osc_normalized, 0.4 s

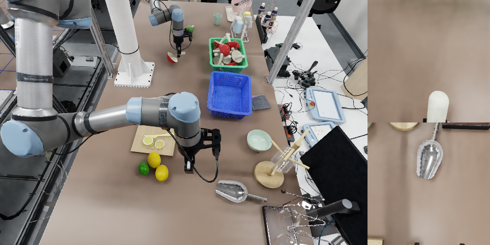R 434 -835 332, 10 -6 -99, -1 -100 5, 52. L 309 163 70, 0 0 -100, 18 -98 0, 20. Camera 420 -1130 1011, -3 57 -82, 100 6 1

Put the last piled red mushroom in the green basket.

[0.000, 0.000, 0.000, 0.000, 0.000, 0.000, -0.18, -0.001, 0.000, 0.142, 0.000, 0.000, 0.000, 1.00]
